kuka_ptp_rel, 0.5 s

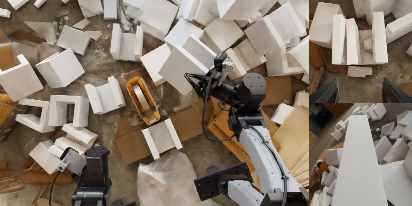R joints -18 87 40 23 -55 19, 397 -203 299, 75 62 -23, 38 -69 -62, 20. L joints -19 73 36 -36 -33 -52, 256 228 195, 42 43 -80, 64 -77 -8, 49. Camera 301 -51 970, 7 -3 -100, -33 -94 0

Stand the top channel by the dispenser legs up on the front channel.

R: PTP_REL {A1 -7.12, A2 4.76, A3 -0.60, A4 2.80, A5 -0.48, A6 -22.54}
R: GRIP(0.0)
L: PTP_REL {A1 -0.67, A2 -0.68, A3 2.10, A4 -2.82, A5 -0.19, A6 -0.46}
L: GRIP(49.9)
